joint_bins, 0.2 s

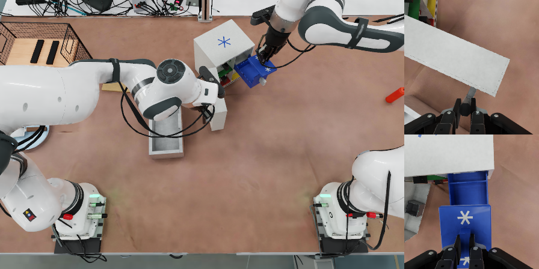R joints -42 63 96 -107 -57 97 34, 505 -216 256, -6 10 -99, 52 -85 -12, 15. L joints -48 4 -11 -132 4 153 -7, 319 21 207, 16 -25 -96, -82 -57 1, 18. Camera -90 27 1044, 34 0 -94, 0 -100 0

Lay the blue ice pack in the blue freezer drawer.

138 128 122 141 128 127 124 0 128 128 128 128 128 128 128 0
